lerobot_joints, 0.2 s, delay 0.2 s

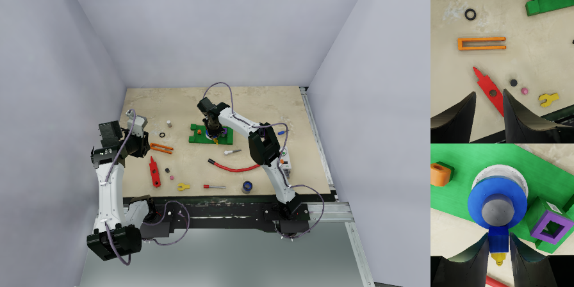R joints 41 136 118 -56 6 19, 383 14 51, 27 11 -96, 34 -94 -1, 22. L joints 13 53 57 -53 24 24, 238 303 216, 67 -25 -70, -34 -94 1, 33. Camera -163 8 966, 48 0 -88, -1 -100 -1
{"right_j1.pos": 41.0, "right_j2.pos": 135.8, "right_j3.pos": 117.9, "right_j4.pos": -55.6, "right_j5.pos": 5.8, "right_j6.pos": 19.5, "right_grip.pos": 25, "left_j1.pos": 13.1, "left_j2.pos": 52.6, "left_j3.pos": 56.6, "left_j4.pos": -52.8, "left_j5.pos": 23.5, "left_j6.pos": 23.9, "left_grip.pos": 37}

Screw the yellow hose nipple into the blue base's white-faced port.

{"right_j1.pos": 40.9, "right_j2.pos": 136.9, "right_j3.pos": 118.3, "right_j4.pos": -55.4, "right_j5.pos": 6.2, "right_j6.pos": 19.3, "right_grip.pos": 10, "left_j1.pos": 13.1, "left_j2.pos": 52.6, "left_j3.pos": 56.6, "left_j4.pos": -52.8, "left_j5.pos": 23.6, "left_j6.pos": 23.9, "left_grip.pos": 38}
